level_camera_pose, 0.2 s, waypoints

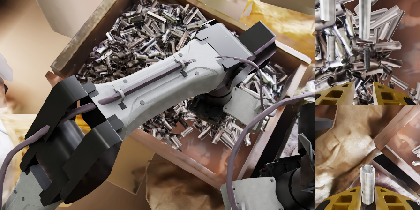R 190 582 69, -6 100 3, -18 -4 98, 14. L 117 657 257, 11 99 3, -48 8 -88, 19. Camera 702, 0 93 37, 100 0 0
R548646267494600503482496598014 L529664314511599503452508412019

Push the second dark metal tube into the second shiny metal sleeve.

R548645267494600502483497598000 L530665313512599500453506412019
